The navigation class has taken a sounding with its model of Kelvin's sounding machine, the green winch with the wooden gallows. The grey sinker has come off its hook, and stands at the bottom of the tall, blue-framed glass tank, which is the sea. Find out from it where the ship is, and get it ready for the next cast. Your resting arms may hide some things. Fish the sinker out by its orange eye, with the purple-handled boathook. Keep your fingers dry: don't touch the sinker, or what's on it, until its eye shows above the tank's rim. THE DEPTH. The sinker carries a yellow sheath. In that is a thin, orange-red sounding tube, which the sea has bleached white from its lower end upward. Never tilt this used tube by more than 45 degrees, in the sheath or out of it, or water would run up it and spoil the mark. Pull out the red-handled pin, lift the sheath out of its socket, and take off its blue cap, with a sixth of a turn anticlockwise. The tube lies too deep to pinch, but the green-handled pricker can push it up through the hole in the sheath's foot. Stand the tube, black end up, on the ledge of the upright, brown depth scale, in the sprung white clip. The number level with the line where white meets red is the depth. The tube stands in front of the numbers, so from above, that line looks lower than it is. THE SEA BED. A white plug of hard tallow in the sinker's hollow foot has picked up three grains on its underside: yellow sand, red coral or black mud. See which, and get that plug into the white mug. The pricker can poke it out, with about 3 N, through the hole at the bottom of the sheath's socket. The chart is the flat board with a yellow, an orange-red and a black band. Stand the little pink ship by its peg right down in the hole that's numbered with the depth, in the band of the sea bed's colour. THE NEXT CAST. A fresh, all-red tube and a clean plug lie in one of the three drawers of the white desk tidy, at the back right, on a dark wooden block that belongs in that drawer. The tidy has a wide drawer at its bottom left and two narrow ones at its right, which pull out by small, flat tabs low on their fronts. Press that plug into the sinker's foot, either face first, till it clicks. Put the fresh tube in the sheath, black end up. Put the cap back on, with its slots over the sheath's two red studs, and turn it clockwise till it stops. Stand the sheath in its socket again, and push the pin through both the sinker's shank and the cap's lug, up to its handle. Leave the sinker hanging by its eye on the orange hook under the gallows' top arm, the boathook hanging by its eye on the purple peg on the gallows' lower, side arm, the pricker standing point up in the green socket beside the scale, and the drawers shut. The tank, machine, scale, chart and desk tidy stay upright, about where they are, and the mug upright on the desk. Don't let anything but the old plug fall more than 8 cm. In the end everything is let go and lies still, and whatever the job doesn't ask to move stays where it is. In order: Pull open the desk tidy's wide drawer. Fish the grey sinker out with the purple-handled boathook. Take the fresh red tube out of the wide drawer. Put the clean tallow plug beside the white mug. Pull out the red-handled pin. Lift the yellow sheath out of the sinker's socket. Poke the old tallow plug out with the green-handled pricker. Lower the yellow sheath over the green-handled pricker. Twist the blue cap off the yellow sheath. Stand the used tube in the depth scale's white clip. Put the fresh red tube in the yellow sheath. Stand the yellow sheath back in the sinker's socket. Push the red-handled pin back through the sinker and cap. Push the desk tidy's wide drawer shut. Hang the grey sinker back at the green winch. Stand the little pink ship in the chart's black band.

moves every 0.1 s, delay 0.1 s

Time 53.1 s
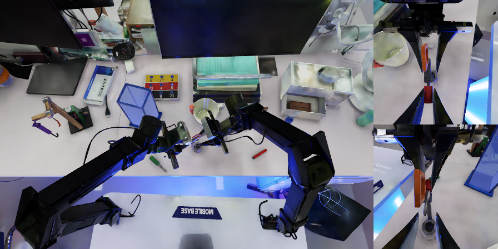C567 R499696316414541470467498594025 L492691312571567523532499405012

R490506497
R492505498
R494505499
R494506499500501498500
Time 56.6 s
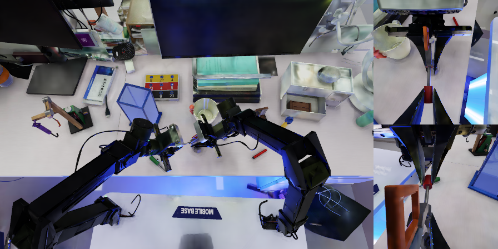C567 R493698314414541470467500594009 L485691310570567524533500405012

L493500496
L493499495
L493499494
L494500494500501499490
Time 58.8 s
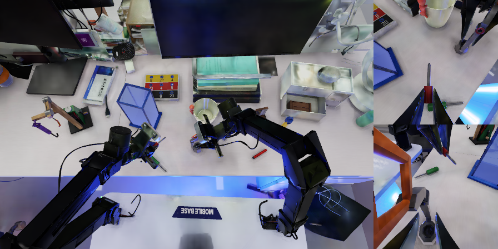C567 R499703316418550473469502595024 L457698314543576548579494439012

R534464485510484501510 L433517514495453504490
R530463473522476500505 L432516514498452503490
R524464465529472500500 L432514514500452503490
R501468461531470501500 L432513514502453503490
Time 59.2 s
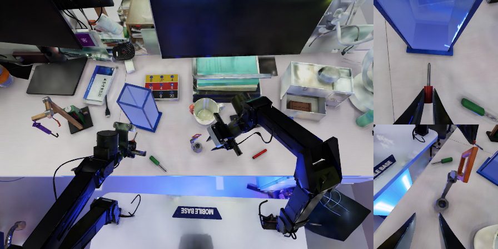C567 R512696311431565469449487585033 L435704319512580559599496485012

R482473459528470501500 L433512514504453503490
R460481462527468501500 L443510511506460504490
R450486468527467500500 L453508509507467504490
R442491475527465500500 L470508506505478503490
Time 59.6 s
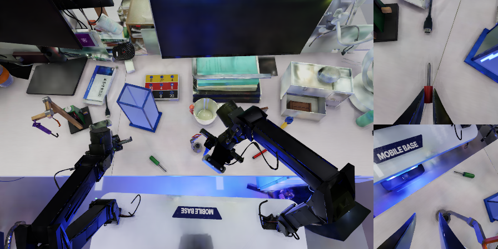C567 R506691299452584474418467546033 L413709323478579558593500536012

R440496478525465499500 L482510504504487502490
R440504485524464498500 L491512501502494502490
R441507489523462497500 L494513500501496502490
R444513497523461496500 L495507500501497502518
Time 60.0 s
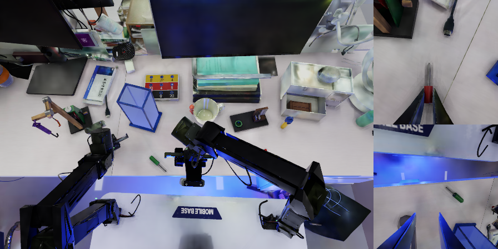C567 R482694296473596495405473483033 L408715324469577556587500548012

R447517501522460495500 L495501501501497502518
R453518504519463496500 L496499500500497502514
R457517504516466497500 L496499500500497502500
R466511501510474499500 L496499500
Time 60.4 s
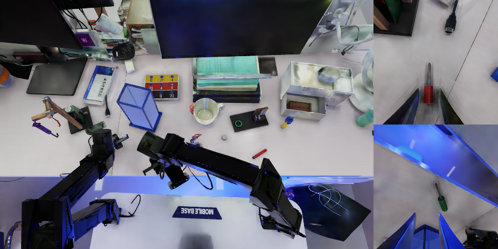C567 R467702300484598514419495442033 L408716324469577556587500549028

R474507497505480501500 L496498500
R484501493498489503500 L497498500
R488496490495494505500 L498499500
R491494488493497505500
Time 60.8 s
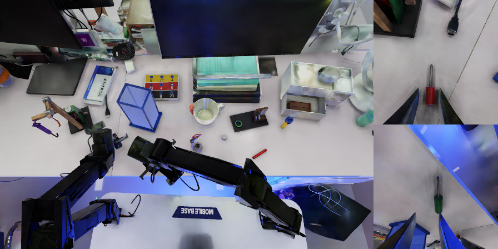C567 R462707303485596523433508426033 L407716324467576555586501551028

R491494488493498505500
R492495488493498505500
R492495488493498505500
R493496489493499504500
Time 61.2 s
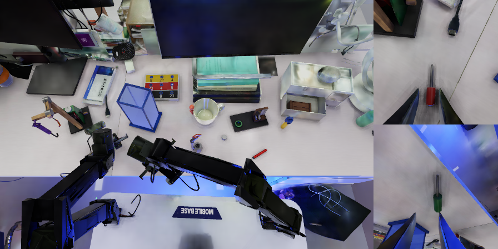C567 R461707302484596522433506426033 L407715324466576555586501551028

R495496492495499503500
R497497494497499502500
R499499496
R500499498
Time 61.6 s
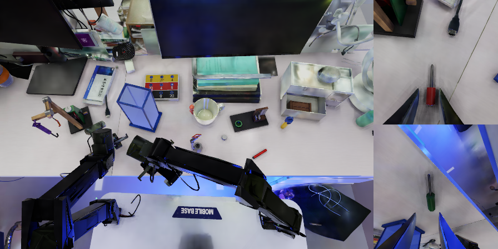C567 R459706301481596518434501425033 L407715324466576555586501551028

hold
hold
hold
R498508502 L500495499
R496515504 L500491498
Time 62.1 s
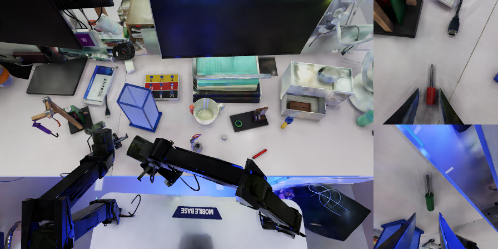C567 R459706300481597518434501425033 L407715324466576555586501551028

R495514505500500501500 L500492498
R496516504 L500493499
R496515503 L501493500
R497515502 L501493502
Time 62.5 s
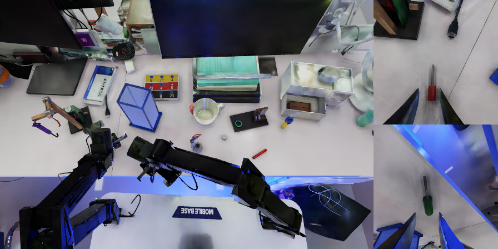C567 R458710301479596518434500425033 L407712324466576555586501551028

R498514502 L500495501
R498512503 L500497500
R498512503
R499512502
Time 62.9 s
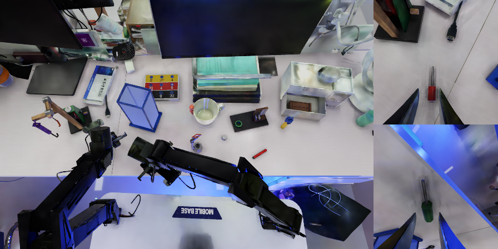C567 R457713302479596518434500425033 L407711324466576555586501551028

R499512502
R499509502499500499466
R499506501499500499466
R500504501500500499481
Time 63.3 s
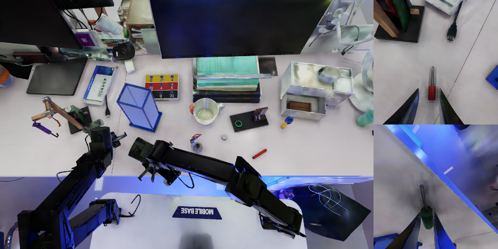C567 R457715302480596517434500425015 L407711324466576555586501551028

R500503501500500499485
R500503501500500499485
R500504501500500499485
R501503501
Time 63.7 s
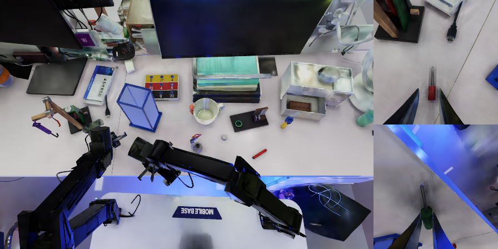C567 R457715302480596517434500425016 L407711324466576555586501551028

R501503501
R501503500
R501503500
R501502500
R501502500
R501502500
R501502500
R501502499
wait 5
R501493497499501500490
R502484495498503500490
R502477487491518503490
R498471481486532507490
R499464482482543511490
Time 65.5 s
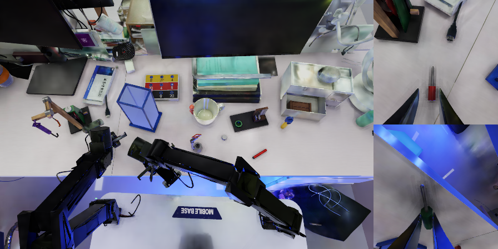C567 R459713299483598512421494439016 L407711324466576555586501551028

R503459486480548512490
R509458492478550512490 L511499499500507497500
R515461496477550511490 L521498498500513494500
R518462500477549509490 L539495496502523492500
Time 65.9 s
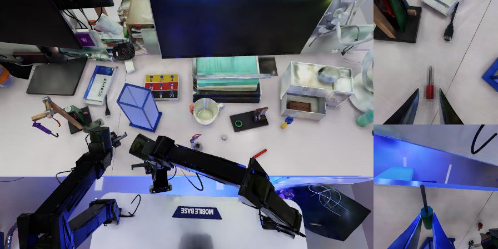C567 R462704295477597501403477489016 L409710325471576557588498547028

R517461501476549509490 L552494494503531492500
R517463501475548508490 L560491493506536492500
R517464502474547507490 L561490492507538493500
R518464503473547507490 L562489492509538494500
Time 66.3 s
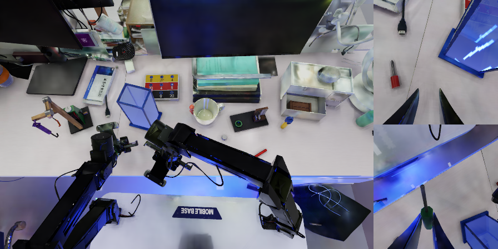C567 R471693297466594490422478559016 L431705322508573568599485504028

R519464503472546507490 L562488493511538495500
R520465505471545506490 L562486494514538495500
R520465506471544505490 L562484494516538494500
R520466506469544505490 L562483493517538494500
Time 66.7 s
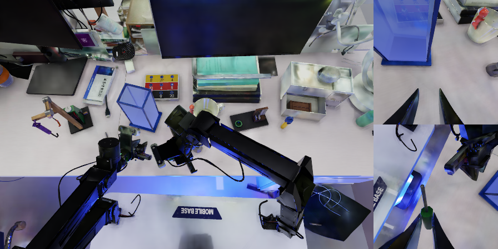C567 R480685299456588483463499593016 L451701319541563566590481462028

R520467507469543505490 L561483493517538494500
R520467508468542505490 L560483493518537494500
R521467510467541504490 L559483492519536493500
R521469510466540504490 L551483493519531493500
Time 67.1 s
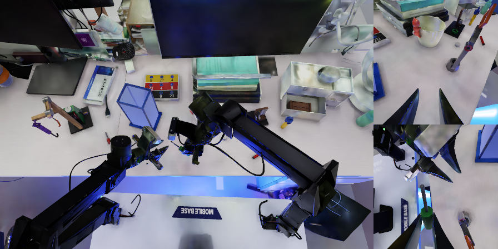C567 R489677303443580480516535592015 L474698314573549548561485422028

R521471510465539504490 L543486494518527494500
R521474513464537505490 L530490496514519496500
R521476516463536506490 L520494496510514497500
R520482519462535506490 L510496497506507498500
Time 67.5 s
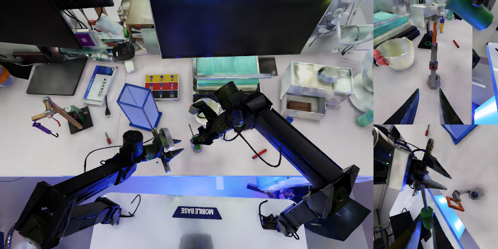C567 R500671309429567479556572542015 L488694312588536530533497406028

R518486521462533506490 L505497498503504499500
R514491521466528507490 L502497499
R510495520470524508490 L502499499
R506496514478518506490 L501500498
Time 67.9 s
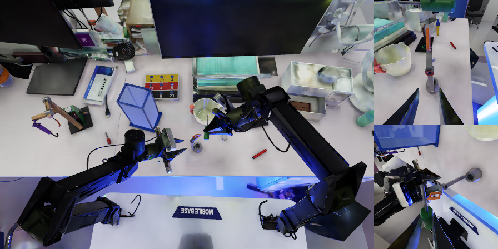C567 R508672317418554482557580482016 L489694312589535529531500405028

R503494510484512505490 L501500498
R499490505492506505490 L501499498
R498490501498502504490
R497489501502500504490
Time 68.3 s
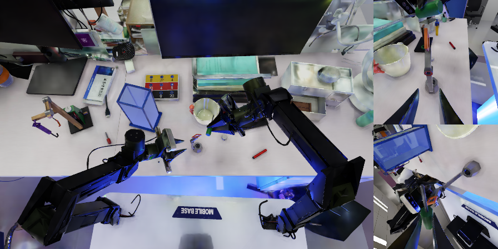C567 R509673319415550483553577464016 L490694312589535528530499405028

R497488500502500504490
R497488500502500504490
R498488500502499504490
R498490500502499503490
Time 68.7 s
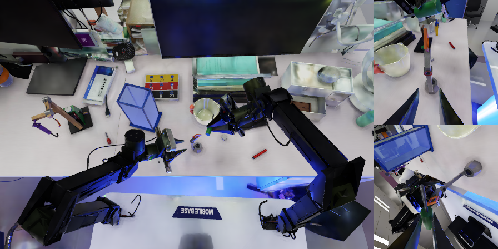C567 R509672319414549484551578464016 L490694311590535528530499405028

R499494500
R500496500
R500497500
hold
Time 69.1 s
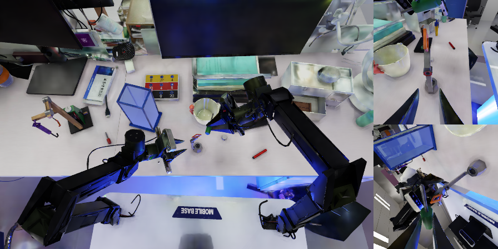C567 R509671319414548484550579465016 L490694311590535528530500405028

hold
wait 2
L506502504
L510503506501499499500
L508502507
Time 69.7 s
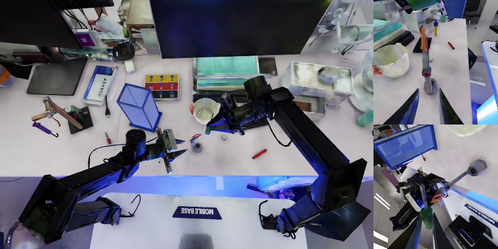C567 R509670319414548484550579466016 L491694311590535527529500404028

L507501508
L508502507
L508503506
L505502506
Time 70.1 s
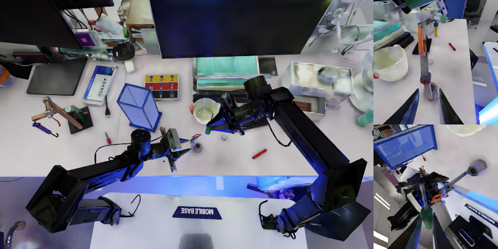C567 R509670319414548484550579466016 L495695313590534527529501404028

L505502505499499500500
L506502505
L507503504
L504503504
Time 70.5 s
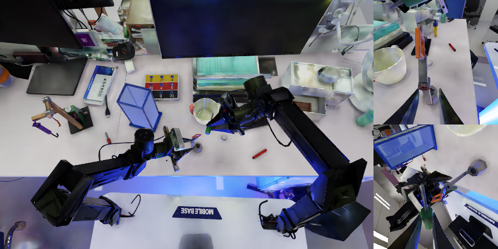C567 R509670319414548484550579466016 L497696313590534527528500404028

L501501504499498500471
L500500504499498500471
L500500504499498500484
L500500503499499501491
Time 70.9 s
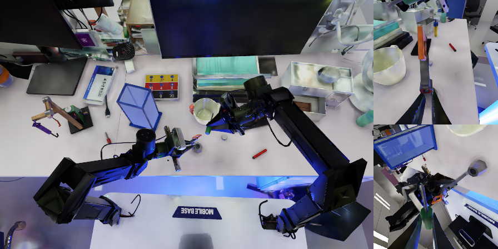C567 R509670319414548484550579466016 L497697313590534527529500404009

L500501503500499501491
L500501502500499500491
hold
hold
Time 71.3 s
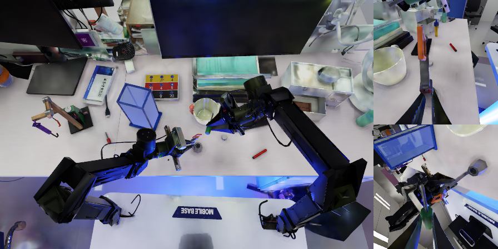C567 R509670319414548484550579466016 L498697314590534528529499404009

hold
hold
R505501499498496499490 L499492500
R511501499495491498490 L498484500501500501491
R516503505497487499490 L493482494511504500491
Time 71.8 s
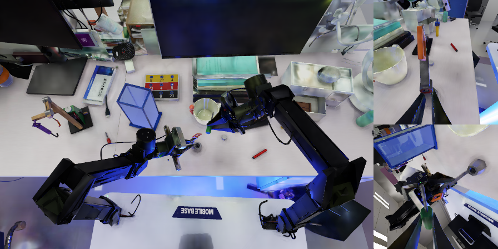C567 R510669320415548479552579467015 L497695314589535528530499405009

R518503509501483500490 L487485489521508500491
R508504505503486501490 L487483489530511501491
R498508497502491501490 L491474494536512502491
R489511494500495499490 L501467508544512502491
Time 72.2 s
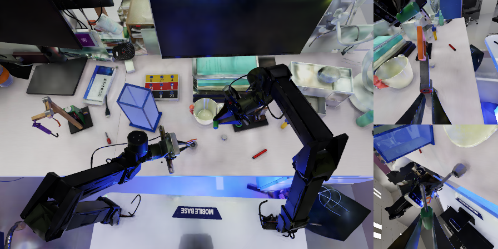C567 R514670323418547468555580477016 L492689312592527530522529407009

R486513496 L509466518549511503491
R491511497 L518469525552510503491
R497507499 L523472526553510504491
R500504499 L522481522547508504491
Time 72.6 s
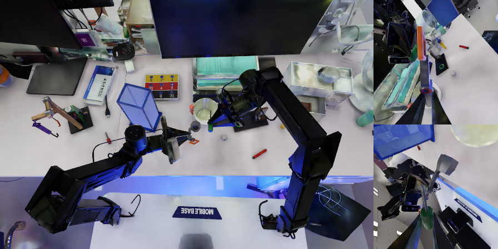C567 R510673322419547466556580478016 L498681320594513530510577437009

R501504499 L520486517542506503491
R501504499 L515492511530504502491
R500504499 L510493507522503502491
R500503500 L505493503512502501491
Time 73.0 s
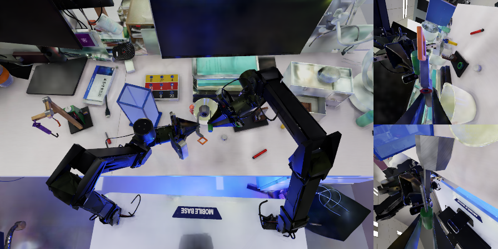C567 R510673322419547466556580478016 L503679326596505529504595470009

R501503500 L503495501506502500491
R501502500 L502496499503502499491
L501496499503501499491
L501495499503501499491
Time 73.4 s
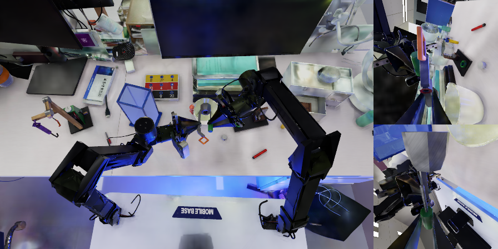C567 R510673322419548466557579477016 L504679326596504528504596474009

L501496499
L501497499
L501497499
L500498500
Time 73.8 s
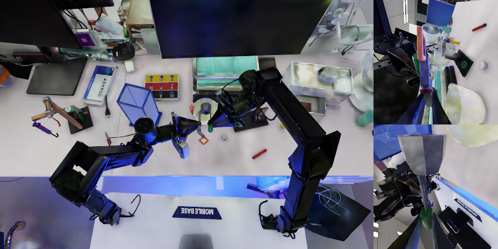C567 R510673322419548466557579477016 L504678326596503528504597475009

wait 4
R494504500
R489509500501501501490
R488510501
R490506502501500501490
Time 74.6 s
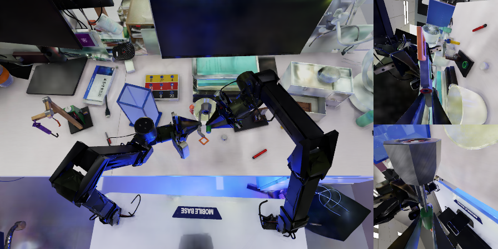C567 R508677322419548466557579477016 L504678326596503527504597475009

R496501506
R499501508
R500500509
R500500509
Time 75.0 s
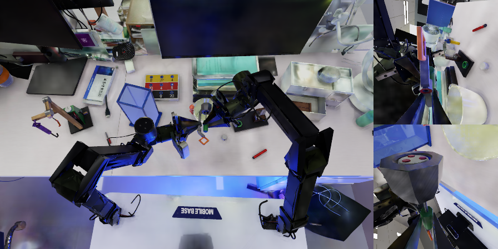C567 R506678324419548466557579478016 L504678326596503527504597475009

R501500509
R501500508
R500500507
R501501507
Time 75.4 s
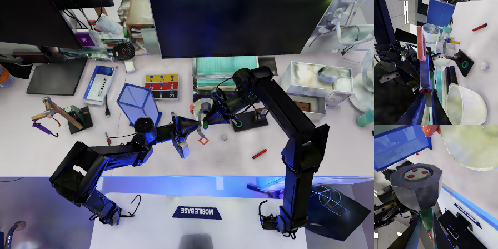C567 R506678327419548465557579477016 L504678326596503528504597475009

R501502509
R502502510 L502500498
R503502508 L502499497
R502501503
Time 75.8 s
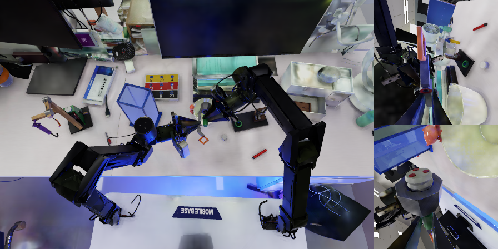C567 R507679330419547466556579477016 L504678326596503527504597476009

L499501502
L499501502
L499500502
L499500502
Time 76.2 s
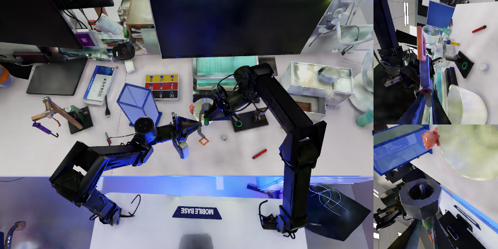C567 R507679330419548466556579477016 L504678325596503526504597476009

hold
hold
hold
hold
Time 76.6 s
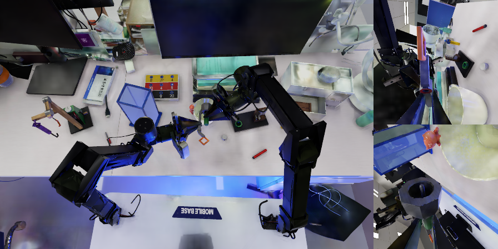C567 R507679330419548466556580478016 L504678325596503527504597476009

hold
R499497491
R498495481
R498492474
R499491473
R511488485499501499490
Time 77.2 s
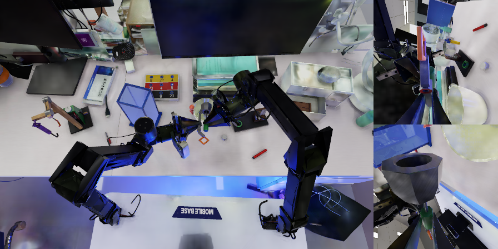C567 R507677323419548465557579477016 L504678326596503528504597475009

R523483496
R536480510514500499490
R543477518529498499490
R544477528543497500490 L497501496492500500491
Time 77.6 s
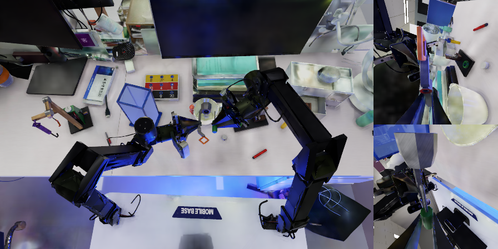C567 R516672322420553471558580485015 L504678326596503528504597476009

R544481532548498501490 L493501493484499500491
R541495535550499500490 L491499487473498499491
R538505536550500499490 L491498482467497498491
R526522531549501497490 L505504484462495497491
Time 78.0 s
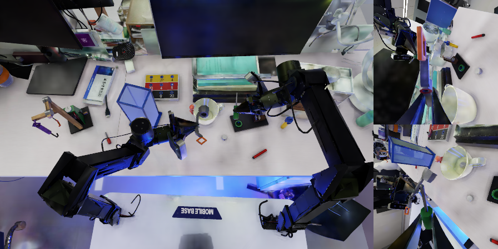C567 R533667333421562504560574531015 L501675322596507528506591458009

R516533526550503496490 L519512488459494496491
R506537521550505495490 L531521496454492496491
R502534519550506495490 L537522504451490496491
R500531515548508496490 L537526510450489497491
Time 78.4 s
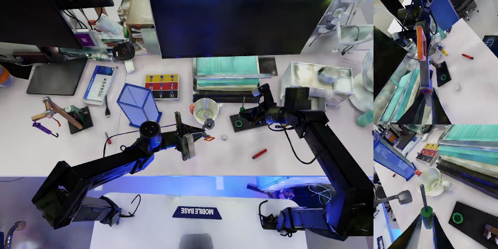C567 R539684338427555541566542562016 L510678318594518528513560421009

R502529513546509497490 L534526513451489497491
R508521513539509498490 L527524514460489497491
R513515513532509500490 L523522513468490498491
R509513509519506500490 L513520508481494499491
